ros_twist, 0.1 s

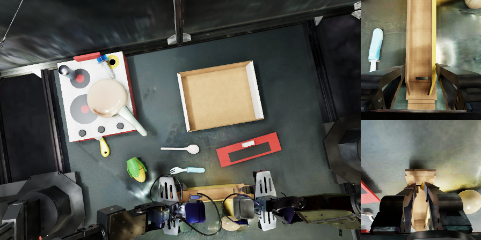R -65 -99 25, 5 41 -91, -99 11 0, 9. L -45 71 17, -4 -50 -87, -100 9 0, 43. Camera 131 54 767, 7 -2 -100, -19 -98 0

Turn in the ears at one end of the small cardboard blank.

right_twist: {linear: {x: -0.001, y: 0.025, z: 0.012}, angular: {x: 0.00, y: 0.00, z: 0.00}}
right_gripper: {position: 0.008}
left_twist: {linear: {x: 0.000, y: 0.000, z: 0.000}, angular: {x: 0.00, y: 0.00, z: 0.00}}
left_gripper: {position: 0.034}
